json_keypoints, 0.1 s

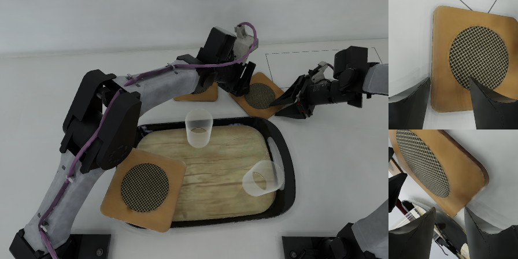R 389 -247 24, 29 62 -73, -45 -58 -68, 37. L 466 -143 27, 35 -74 -58, -75 -59 30, 51. Camera 72 1 576, 40 1 -92, 1 -100 -1
{"right": {"points": [354.0, -321.6, 110.7, 402.0, -230.3, 43.0, 376.5, -263.7, 4.1]}, "left": {"points": [423.7, -55.0, 95.7, 439.5, -164.4, 37.1, 492.6, -122.6, 16.0]}}

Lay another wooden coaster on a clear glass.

{"right": {"points": [379.6, -339.8, 113.3, 429.8, -249.5, 45.5, 410.1, -287.4, 5.7]}, "left": {"points": [415.4, -60.7, 97.2, 425.1, -171.6, 39.9, 478.4, -131.4, 15.3]}}
